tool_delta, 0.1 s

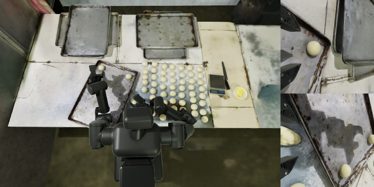R -34 1212 356, -47 73 50, 73 0 69, 72. L -365 1164 601, -8 68 72, 99 0 11, 72. Camera 1274, 1 95 33, 100 -1 0

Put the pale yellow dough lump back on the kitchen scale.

R484486489501500500499 L500500500500500500500
